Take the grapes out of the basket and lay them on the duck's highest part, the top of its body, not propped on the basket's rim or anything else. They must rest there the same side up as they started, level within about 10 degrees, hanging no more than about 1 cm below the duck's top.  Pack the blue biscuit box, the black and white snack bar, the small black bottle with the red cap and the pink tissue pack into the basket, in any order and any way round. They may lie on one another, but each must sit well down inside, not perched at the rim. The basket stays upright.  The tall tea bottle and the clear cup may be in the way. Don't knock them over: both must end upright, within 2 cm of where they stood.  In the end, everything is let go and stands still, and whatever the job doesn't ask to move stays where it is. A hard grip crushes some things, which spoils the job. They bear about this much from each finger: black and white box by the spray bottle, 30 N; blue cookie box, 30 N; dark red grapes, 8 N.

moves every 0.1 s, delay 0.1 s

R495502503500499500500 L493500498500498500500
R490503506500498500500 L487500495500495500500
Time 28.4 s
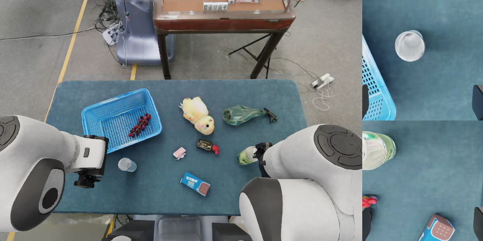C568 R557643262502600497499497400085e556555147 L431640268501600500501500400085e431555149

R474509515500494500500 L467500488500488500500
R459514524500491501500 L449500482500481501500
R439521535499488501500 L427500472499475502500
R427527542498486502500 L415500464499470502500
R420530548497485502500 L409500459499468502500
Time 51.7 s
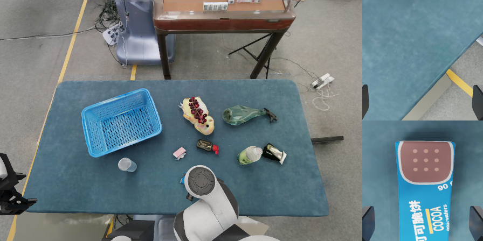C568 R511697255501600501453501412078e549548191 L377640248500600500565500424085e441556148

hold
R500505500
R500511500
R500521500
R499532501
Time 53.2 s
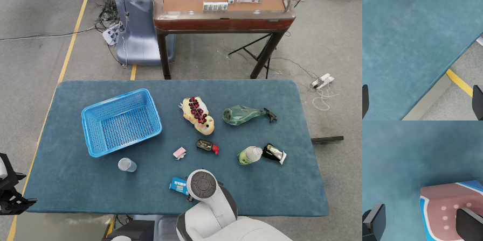C568 R511706253499600501453500412055e545550200 L377640248500600500565500424085e441556148

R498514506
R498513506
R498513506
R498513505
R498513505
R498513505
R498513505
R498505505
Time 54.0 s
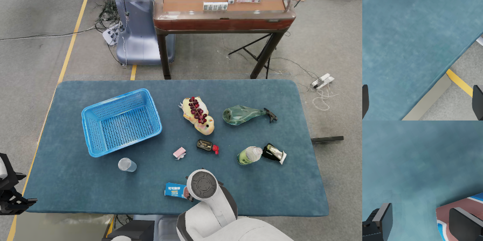C568 R511706254499600501453501412050e544550200 L377640248500600500565500424085e441556148

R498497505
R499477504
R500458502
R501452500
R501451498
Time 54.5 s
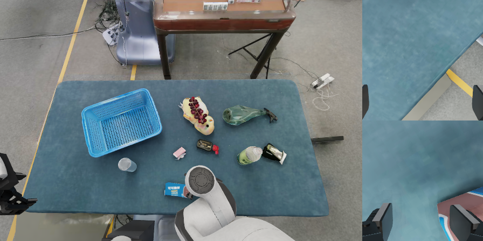C568 R510703256500600500452500412050e546550198 L377640248500600500565500424085e441556148

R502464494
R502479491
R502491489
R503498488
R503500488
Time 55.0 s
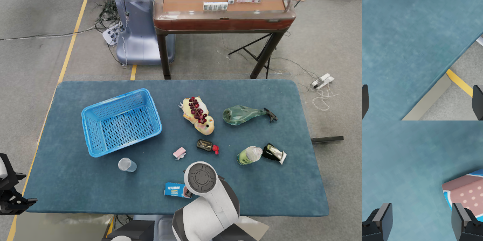C568 R510692258500600502451502413050e551548187 L377640248500600500565500424085e441556148

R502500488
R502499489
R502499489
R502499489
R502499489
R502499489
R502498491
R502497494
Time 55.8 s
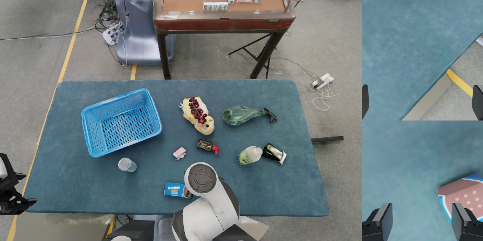C568 R510693256500600500452500413050e551548187 L377640248500600500565500424085e441556148

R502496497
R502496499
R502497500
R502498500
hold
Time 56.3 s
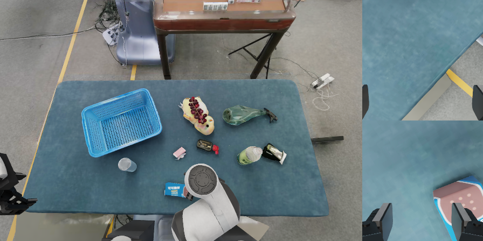C568 R510692255500600500452500412050e552547185 L377640248500600500565500424085e441556148

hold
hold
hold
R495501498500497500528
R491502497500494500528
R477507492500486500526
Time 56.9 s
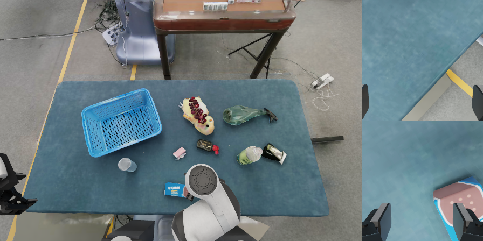C568 R510692255500600500454500411064e552547185 L377640248500600500565500424085e441556148

R464511488500480500514
R453515485499475500500
R446519485499473500500
R453520490499478500500
R462520496499483500500
